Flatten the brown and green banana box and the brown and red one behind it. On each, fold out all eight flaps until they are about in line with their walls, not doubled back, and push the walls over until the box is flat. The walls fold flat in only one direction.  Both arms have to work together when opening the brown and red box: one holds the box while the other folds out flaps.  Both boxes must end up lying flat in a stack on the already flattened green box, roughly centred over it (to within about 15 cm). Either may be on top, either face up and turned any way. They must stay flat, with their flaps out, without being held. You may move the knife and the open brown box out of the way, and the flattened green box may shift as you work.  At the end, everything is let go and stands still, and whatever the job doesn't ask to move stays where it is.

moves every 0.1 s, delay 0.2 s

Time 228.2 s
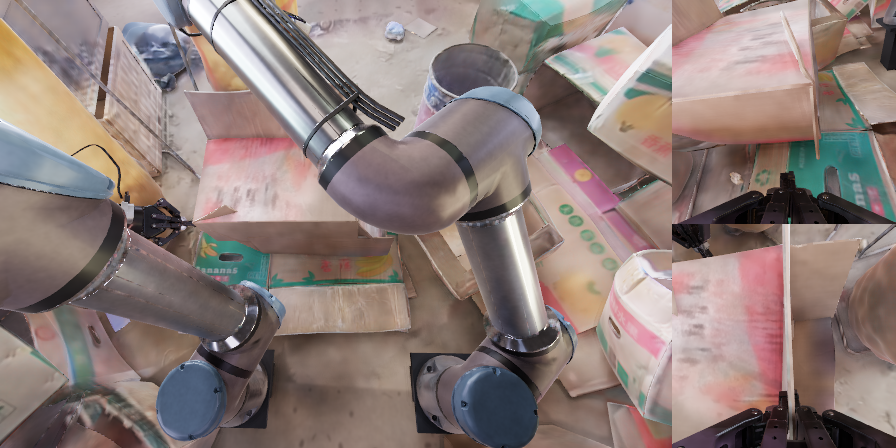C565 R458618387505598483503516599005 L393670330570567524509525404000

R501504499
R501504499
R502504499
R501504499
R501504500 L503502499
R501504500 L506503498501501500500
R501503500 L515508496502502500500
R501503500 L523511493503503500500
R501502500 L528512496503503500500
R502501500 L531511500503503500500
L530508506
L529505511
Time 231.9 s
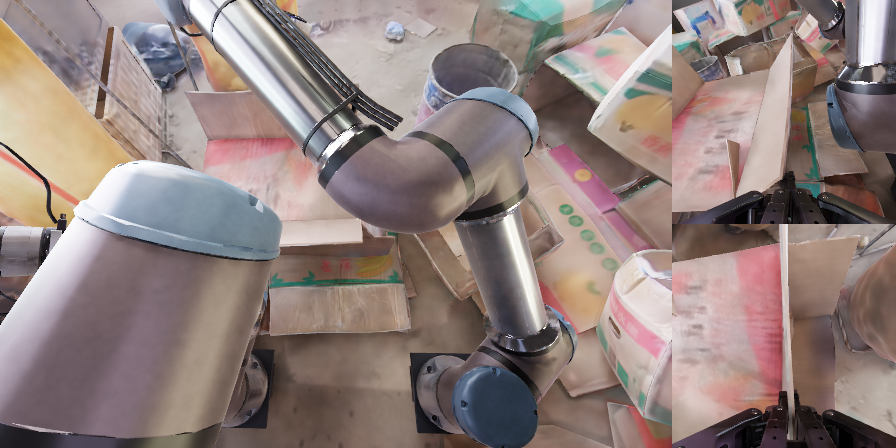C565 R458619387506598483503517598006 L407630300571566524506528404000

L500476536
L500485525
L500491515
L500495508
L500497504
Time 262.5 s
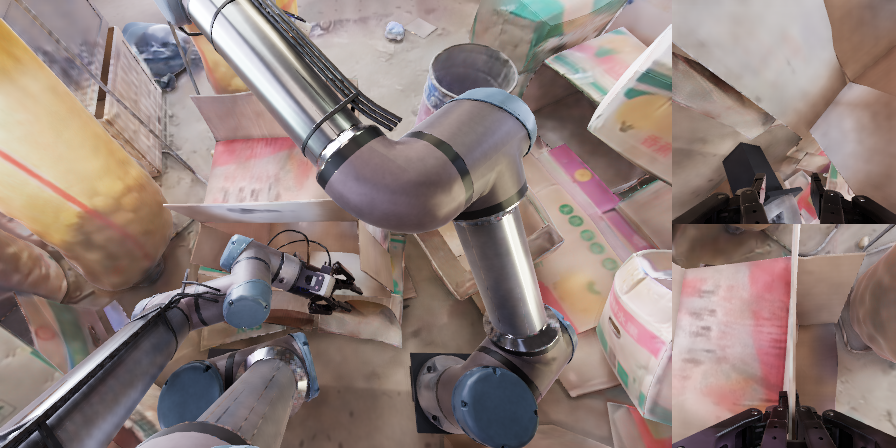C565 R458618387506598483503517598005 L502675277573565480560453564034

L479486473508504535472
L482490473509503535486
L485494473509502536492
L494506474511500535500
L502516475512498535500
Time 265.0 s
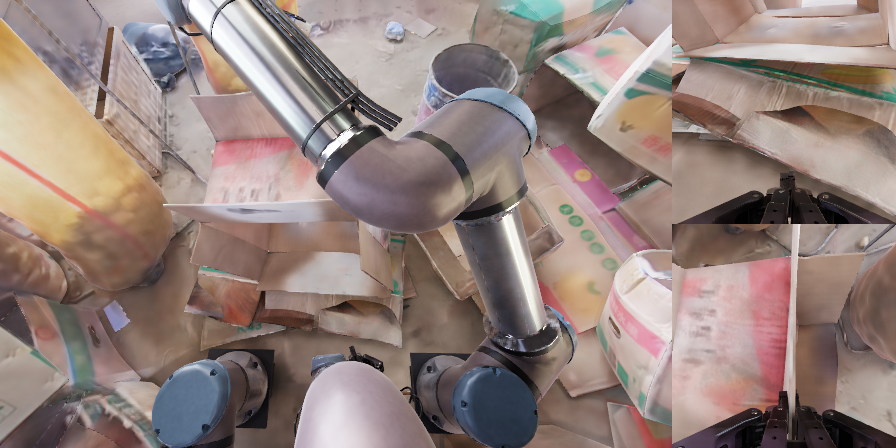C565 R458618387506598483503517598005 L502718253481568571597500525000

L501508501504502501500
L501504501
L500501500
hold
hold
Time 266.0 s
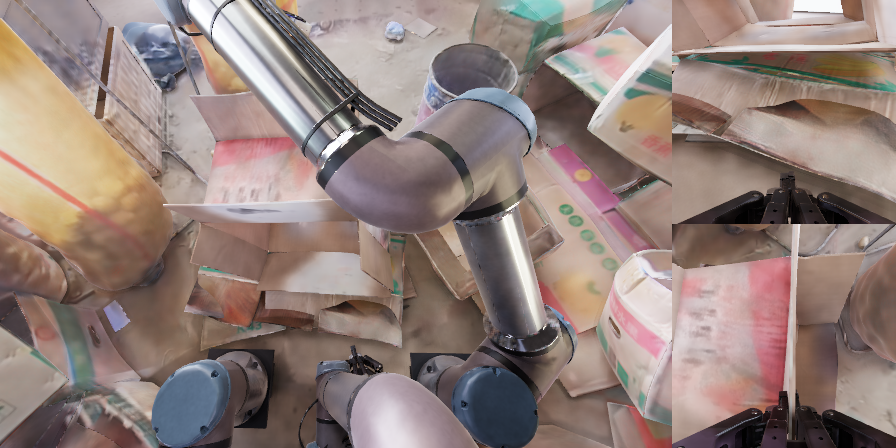C565 R458618387506598483503517598005 L502722253483564575597500523000

L501509503
L501515504
L500519505
L500521505
L500521507
L499520508
L499517511
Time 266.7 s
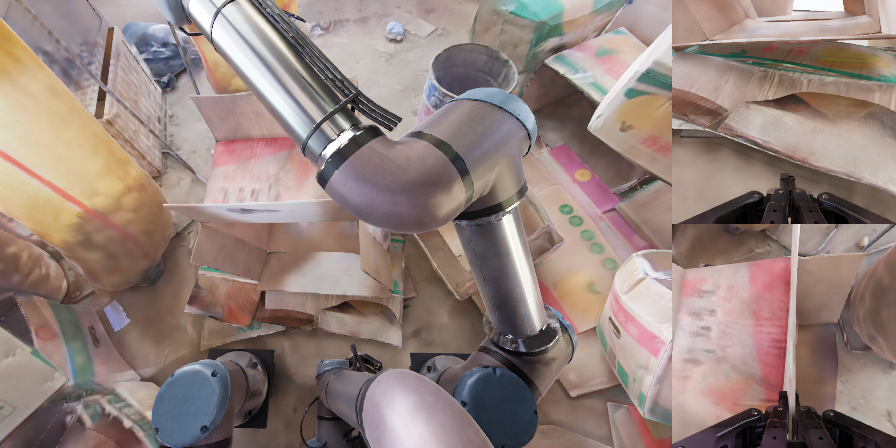C565 R458618387506598483503517598005 L503726254483564575597500523000

L498514514
L498510517
L498507520
L498504521
L498502521
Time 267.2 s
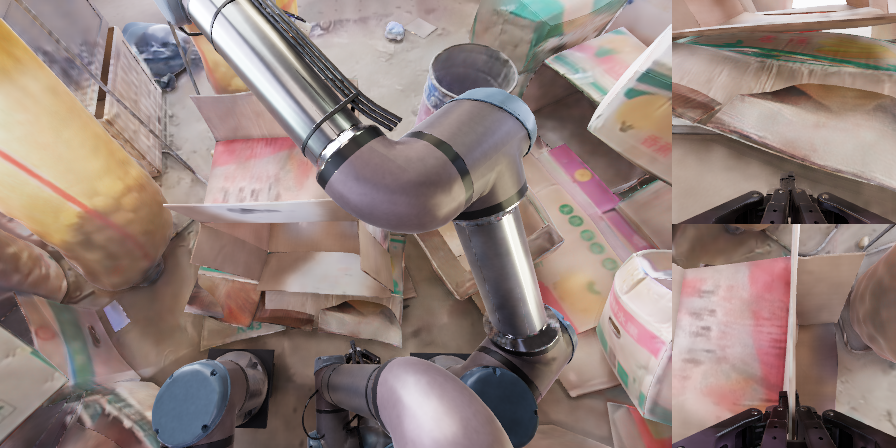C565 R458618387506598483503517598005 L502731259483564575597500523000

L498498517
L498495512
L497490507
L498487502
L499483500
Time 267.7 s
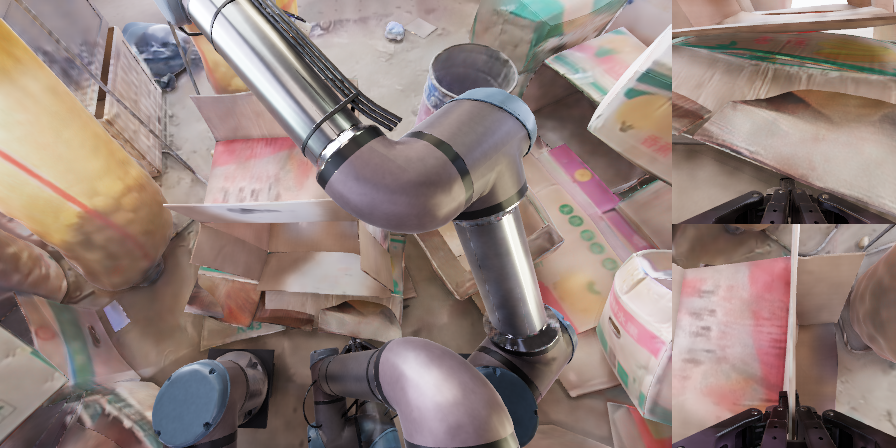C565 R458618387506598483503517598005 L502730263483564575597500523000

L500482498
L500480497
L500479497
R501501499 L500479497
R501502499 L500479497
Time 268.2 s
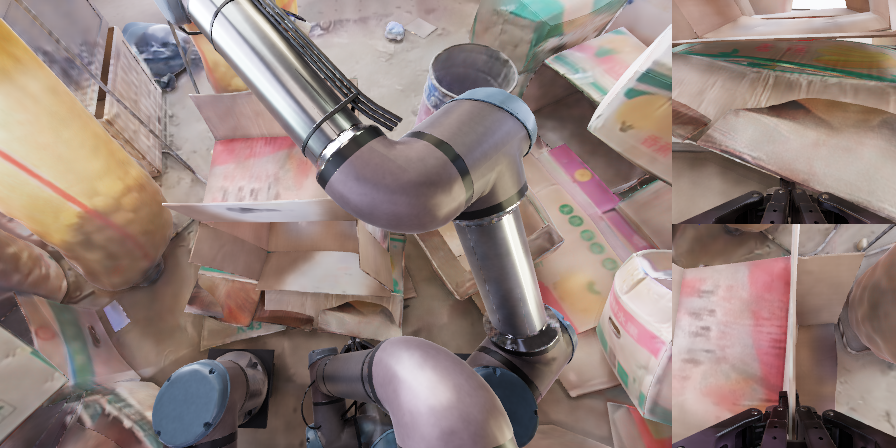C565 R458618388505598483503517599005 L502726263483564575597500523000

R501502498 L500482498
R501502498 L499484499
R501502498 L499489499
R501502498 L499492500
R501502498 L500495500
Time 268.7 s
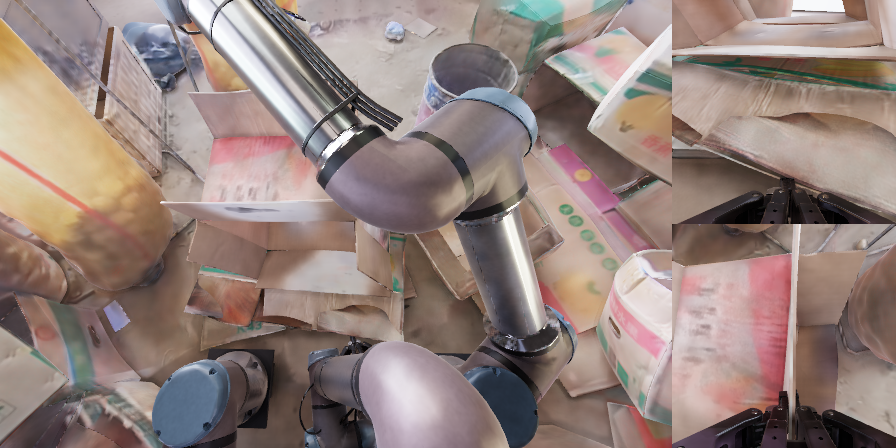C565 R458618388505598483503517599005 L502721262483564574597500523000

R501502498 L500497501
R501502499 L500498501
R501502499 L500498501
R501502499 L500498501
R501502499 L500498501
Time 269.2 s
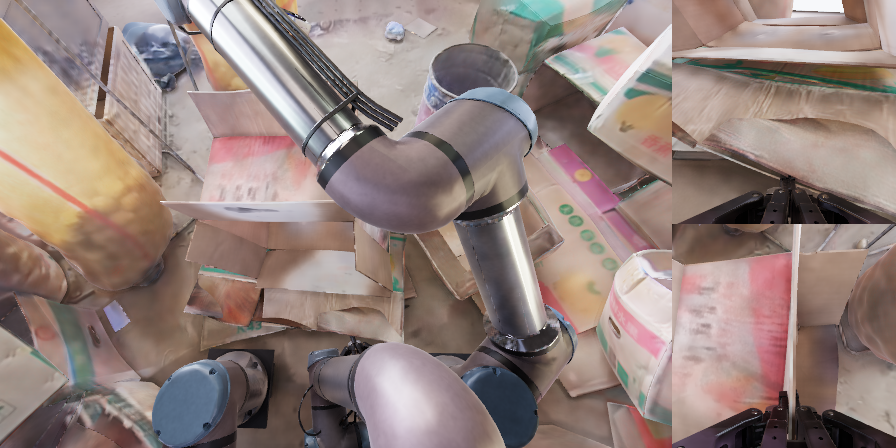C565 R458618388505598483503517599005 L502720262483564574597500522000

R501502499 L500498501
R501503499
R501503499
R501503499
R501503499
R501503499
R501503499 L499497502
R501503499 L499496502
R501503499 L499492503
R501503499 L499489504
R501503499 L499486505
R501503498 L499483504
R501503498 L498481504
R501503498 L498480503
R502503498 L499482502
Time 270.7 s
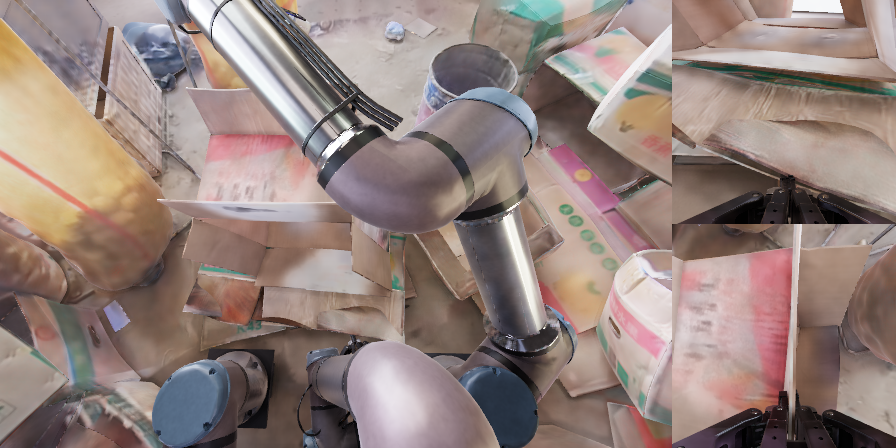C565 R458618388505598483503516599006 L502716262483565574597500522000

R502503498 L499485502
R502502498 L499489502
R501503498 L499493502
R501503498 L499495502
R501503498 L499497502
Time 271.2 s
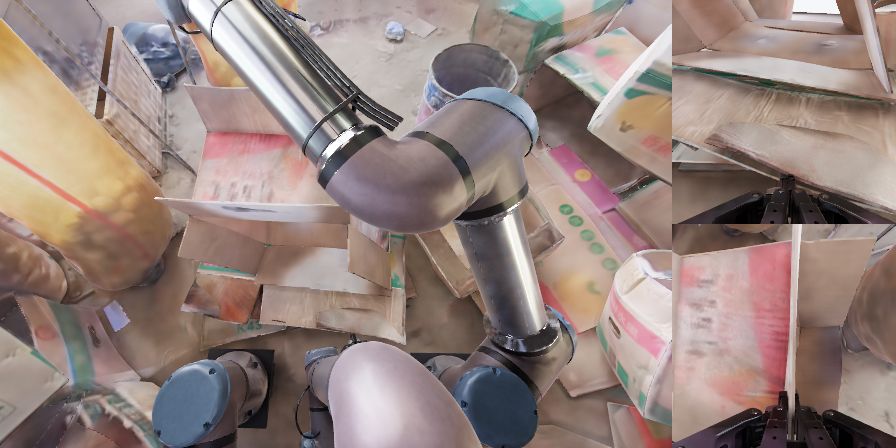C565 R458618388505599484503516599006 L502712262483565574597500522000

R501503498 L499497502
R501503498 L499498502
R501503498 L499498502
R502503498 L499498502
R502503498 L499498502
R502503498 L499498502
R502503498 L499498502
R501503498 L499498502
R501503498 L499498502
R501503499 L499498502
R501503499 L499500501
R501503499 L499502501
R501503499 L500506500
R501503498 L500510498
R501503498 L501513496
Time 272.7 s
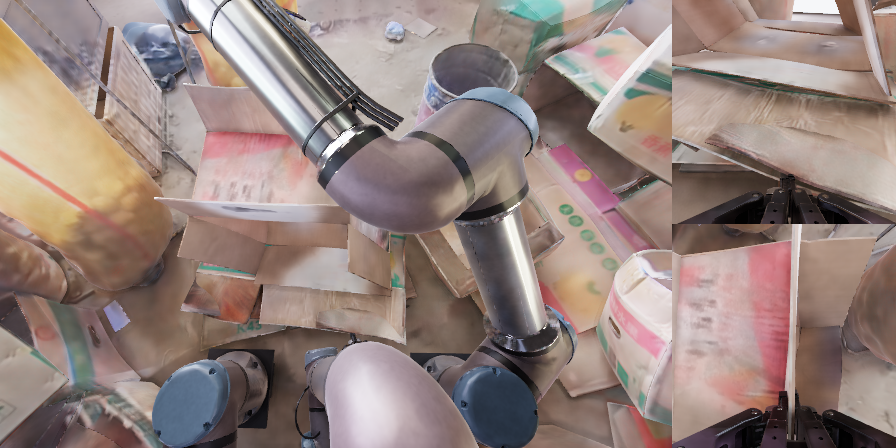C565 R458618388505599483503516599005 L502712262483565574597500522000

R501503499 L502514493
R501503499 L502512488
R500502500 L503509484
L503506481
L503505479
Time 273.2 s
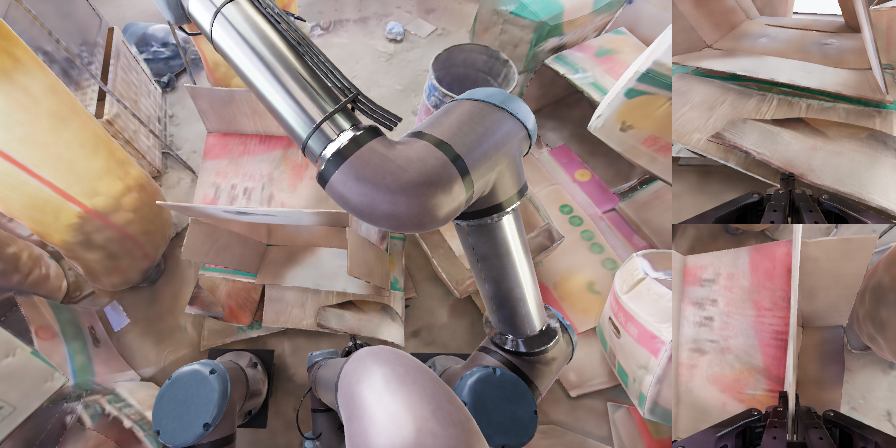C565 R458618387506598483503517598005 L502716260483564575597500523000

L503503481
L503501484
L502501489
L502500493
L501500496
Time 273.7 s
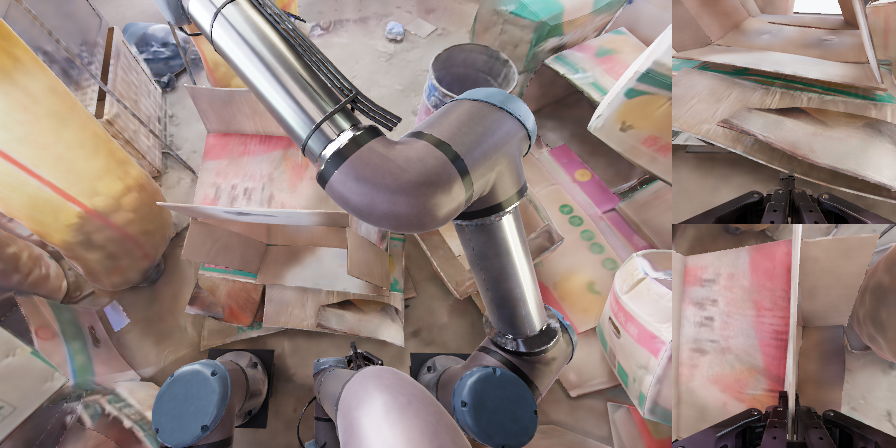C565 R458618387506598483503517598005 L502717255482564575597500523000

L501500498
hold
hold
hold
L500493499496498498500
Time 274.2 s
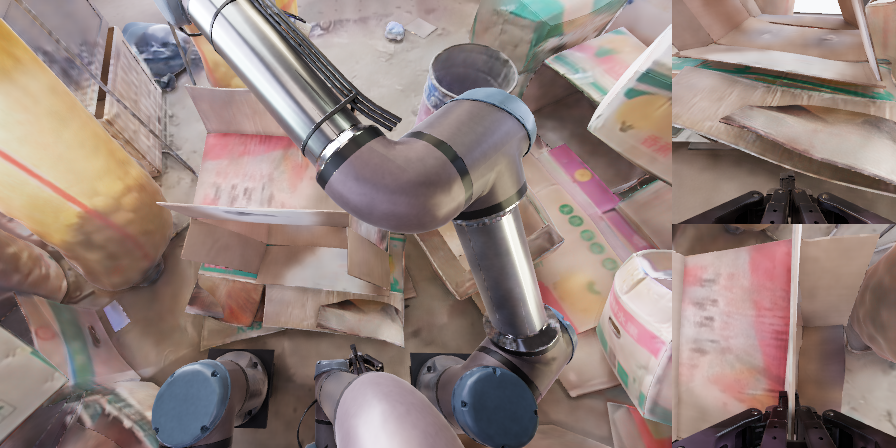C565 R458618387506598483503517598005 L502717254482564575597500523000

L498486498493496496500
L494471496484491492500
L491457494477487489500
L490449495471483486500
L491444497468481485500
L493444502465480483500
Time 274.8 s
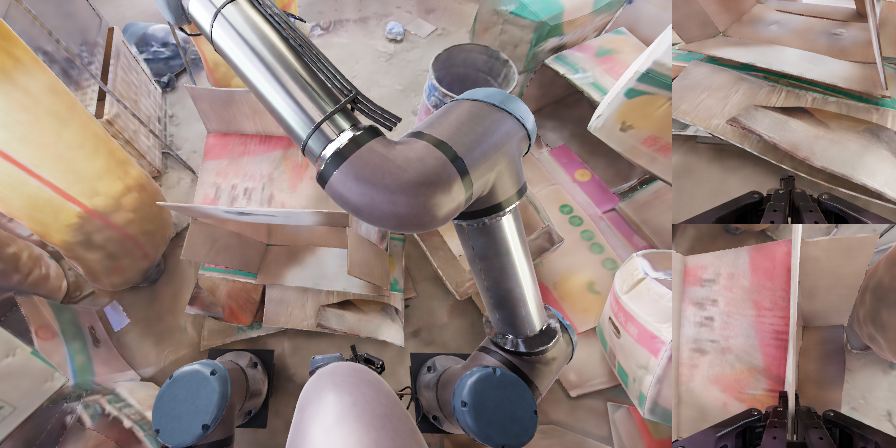C565 R458618387506598483503517598005 L502709253482576563595497531000

L495445507464479482500
L494444513464478481500
L493443517465477481500
L481437524474476482540
L471430531482475483540
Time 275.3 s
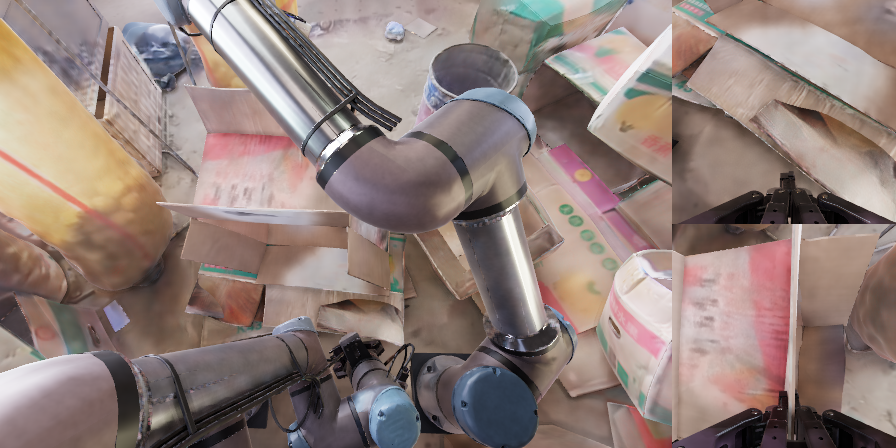C565 R458618387506598483503517598005 L500691255487597522584499554000

L459423537491474484540
L450419542497473486540
L446418542500473487540
L444418541502474489539
L444416539503474489525
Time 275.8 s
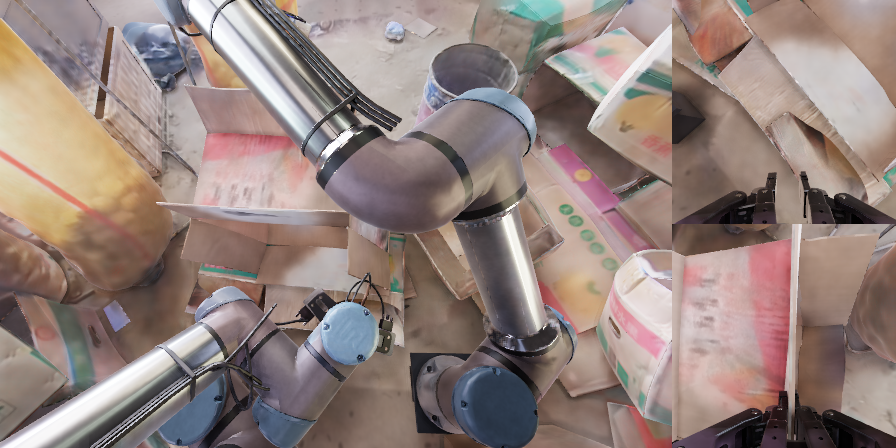C565 R458618387506598483503517598005 L488668268499600509565494575039

L444413538503474490523
L445410537504474490516
L445408536504474490500
L446409536504475490500
L447410537504475490500
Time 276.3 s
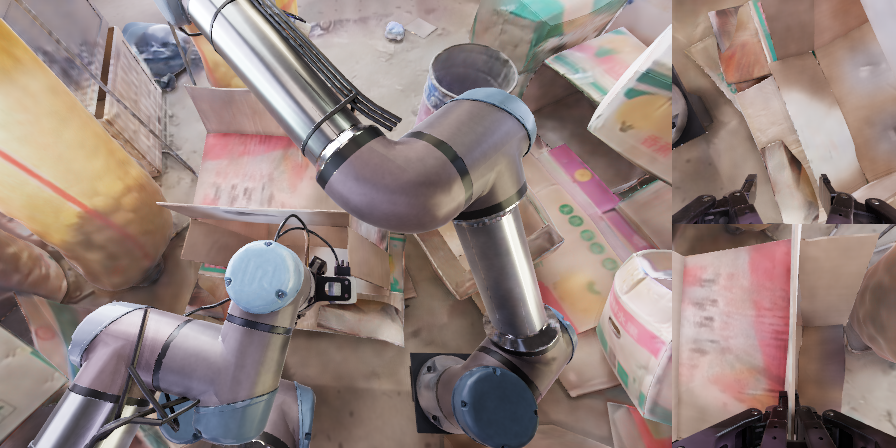C565 R458618387506598483503517598005 L474644279506599512544487589064

L451422545503477491500
L456433553503479492500
L462449561502482493500
L467463567502485494500
L474479565501488495500
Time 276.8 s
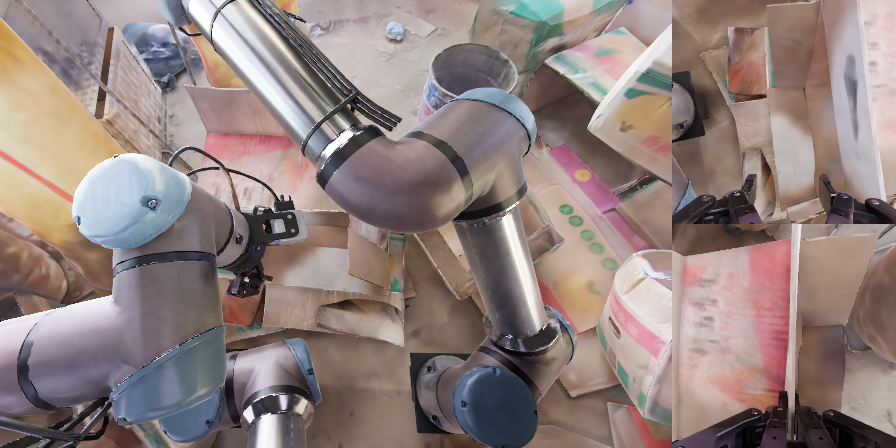C565 R458618387506598483503517598005 L459618295513598518518480596064

L479492562501490496500
L485502548501493498500
L490508536501495499500
L494508522
L497507513
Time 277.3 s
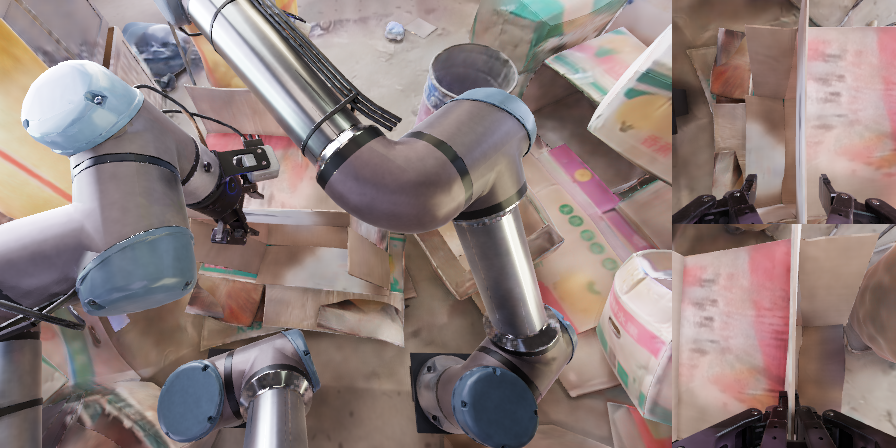C565 R458618387506598483503517598005 L454615312514597520508478597064

L498505506
L499504503
L499503501
L500503501
L500502501
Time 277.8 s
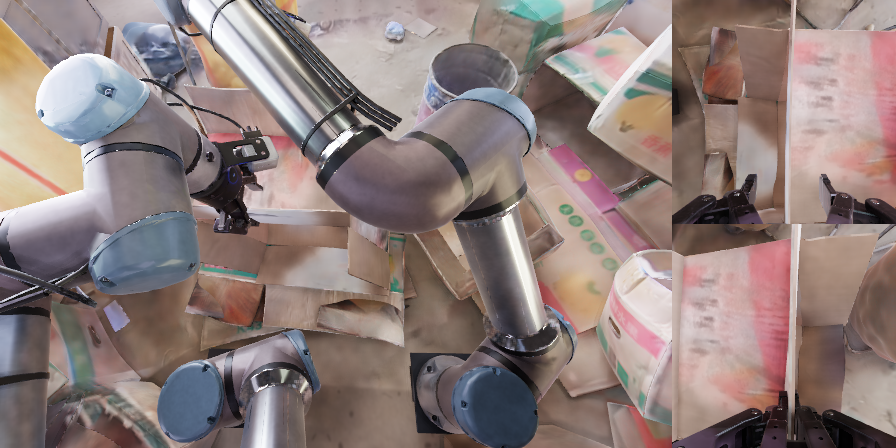C565 R458618387506598483503517598005 L454616314514597521507478597064

L500502500
hold
hold
hold
hold
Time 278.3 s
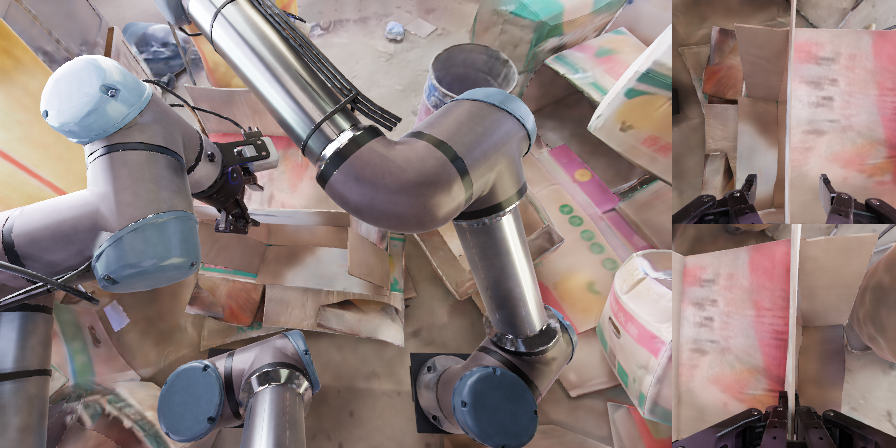C565 R458618387506598483503517598005 L454617314514597521507478597064

hold
L500504501
L501509502
L503521505
L505532507
L505538508500500500483
L506540509500500500483
L505534507500500500483
L504528506
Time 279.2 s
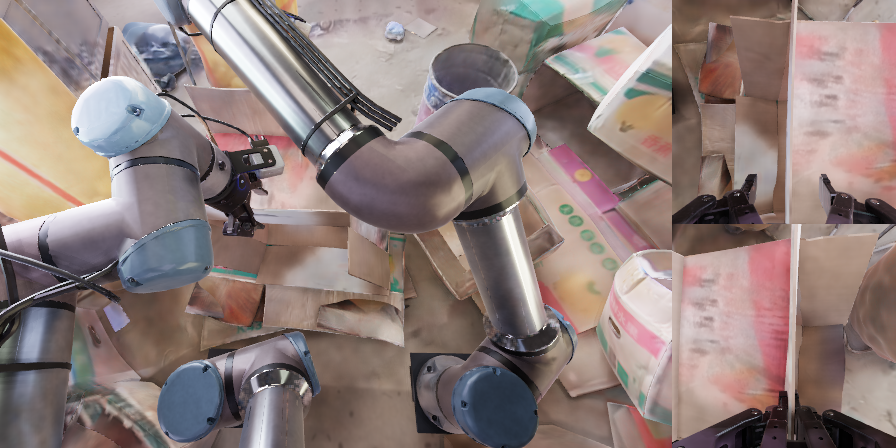C565 R458618387506598483503517598005 L455625316514597521507478597064

L503518504500500500492
L502511502
L501506501
L500503501
hold
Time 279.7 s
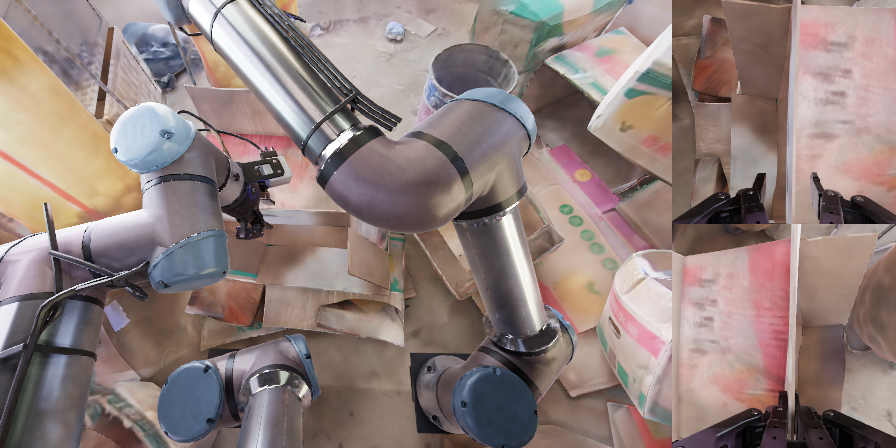C565 R458618387506598483503517598005 L456632317514597521507478597046

hold
hold
hold
L500500500500500500460
L500500500500500500460
L500500500500500500460
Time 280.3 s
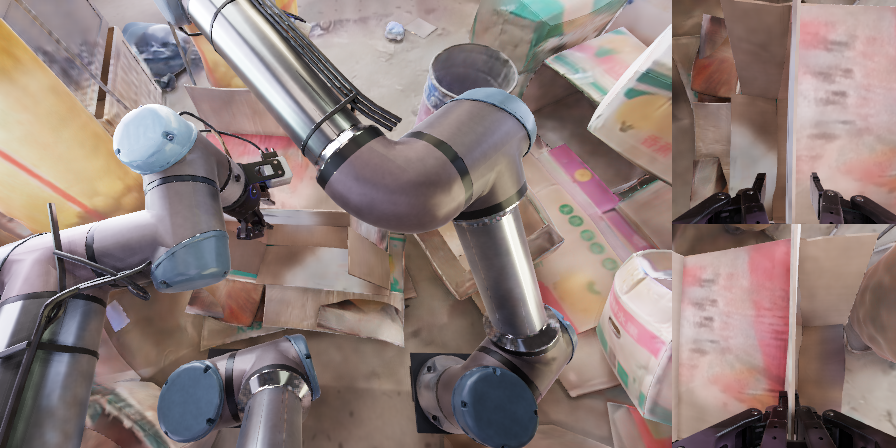C565 R458618387506598483503517598005 L456632317514597521507478597046

hold
L500500500500500500465
L500500500500500500478
L500500500500500500492
L500500499499500499493
